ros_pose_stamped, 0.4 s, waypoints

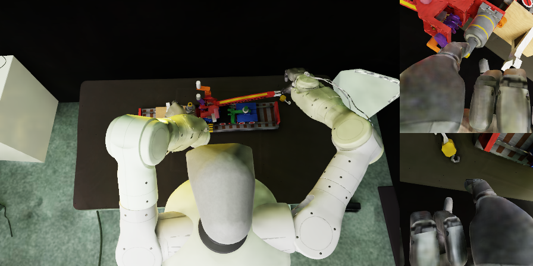R 600 -344 107, 12 14 -98, -90 42 -5, 34, tips -34 -74 201, -29 -114 200, -15 -76 99, 4 -80 92, 22 -87 79. L 474 89 204, 40 -32 -86, 45 88 -12, 28, tips -34 86 194, -32 121 194, -12 79 97, 5 80 91, 24 86 80. Camera 3 52 1301, 32 -1 -95, -7 -100 -1
right_pose: {position: {x: 0.6005, y: -0.3444, z: 0.1075}, orientation: {x: -0.536, y: 0.839, z: 0.026, w: 0.086}}
right_gripper: {position: 0.0343}
right_thumb: {thumb_x: -0.0335, thumb_y: -0.0742, thumb_z: 0.2007}
right_index: {index_x: -0.0292, index_y: -0.1142, index_z: 0.1997}
right_middle: {middle_x: -0.0155, middle_y: -0.0757, middle_z: 0.0994}
right_ring: {ring_x: 0.0037, ring_y: -0.0802, ring_z: 0.0921}
right_little: {little_x: 0.0221, little_y: -0.0871, little_z: 0.0790}
left_pose: {position: {x: 0.4744, y: 0.0889, z: 0.2040}, orientation: {x: 0.210, y: 0.941, z: -0.115, w: 0.240}}
left_gripper: {position: 0.0281}
left_thumb: {thumb_x: -0.0344, thumb_y: 0.0857, thumb_z: 0.1945}
left_index: {index_x: -0.0322, index_y: 0.1209, index_z: 0.1936}
left_middle: {middle_x: -0.0123, middle_y: 0.0792, middle_z: 0.0973}
left_ring: {ring_x: 0.0053, ring_y: 0.0803, ring_z: 0.0912}
left_little: {little_x: 0.0245, little_y: 0.0856, little_z: 0.0804}

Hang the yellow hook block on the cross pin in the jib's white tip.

right_pose: {position: {x: 0.5760, y: -0.3582, z: 0.0436}, orientation: {x: -0.520, y: 0.849, z: 0.024, w: 0.087}}
right_gripper: {position: 0.0368}
right_thumb: {thumb_x: -0.0335, thumb_y: -0.0744, thumb_z: 0.2006}
right_index: {index_x: -0.0291, index_y: -0.1139, index_z: 0.1997}
right_middle: {middle_x: -0.0154, middle_y: -0.0756, middle_z: 0.0995}
right_ring: {ring_x: 0.0038, ring_y: -0.0802, ring_z: 0.0922}
left_pose: {position: {x: 0.4745, y: 0.0889, z: 0.2041}, orientation: {x: 0.211, y: 0.941, z: -0.115, w: 0.240}}
left_gripper: {position: 0.0302}
left_thumb: {thumb_x: -0.0343, thumb_y: 0.0859, thumb_z: 0.1944}
left_index: {index_x: -0.0321, index_y: 0.1204, index_z: 0.1934}
left_middle: {middle_x: -0.0122, middle_y: 0.0791, middle_z: 0.0974}
